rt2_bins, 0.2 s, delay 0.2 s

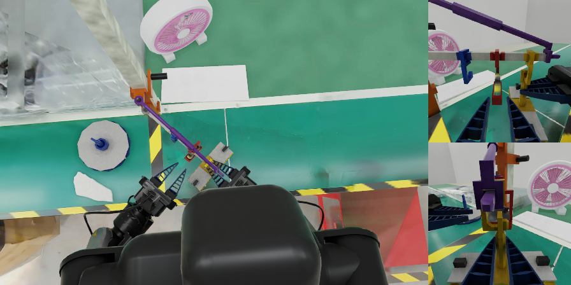R 242 4 100, 71 70 -9, 70 -71 0, 14. L 234 94 122, 72 -69 -2, -69 -72 2, 25. Camera 129 3 1147, 17 -1 -99, -8 -100 0

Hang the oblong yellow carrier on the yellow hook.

0 127 128 128 128 128 128 255 128 128 128 128 128 128 188
